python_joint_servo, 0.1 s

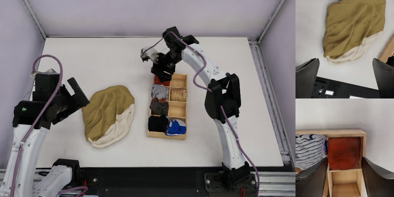R joints 26 133 123 -60 -24 -55, 444 -40 94, 11 51 -86, 99 -9 7, 53. L joints -5 52 64 -63 -5 -37, 214 278 220, 64 3 -77, 43 -84 32, 86. Camera -171 13 947, 50 1 -87, 2 -100 0
right.servo_j([0.452, 2.314, 2.150, -1.053, -0.426, -0.967])
right.gripper.move(0.053)
left.servo_j([-0.088, 0.902, 1.113, -1.099, -0.082, -0.639])
left.gripper.move(0.086)

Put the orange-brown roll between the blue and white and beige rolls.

right.servo_j([0.447, 2.318, 2.140, -1.062, -0.443, -0.973])
right.gripper.move(0.052)
left.gripper.move(0.087)
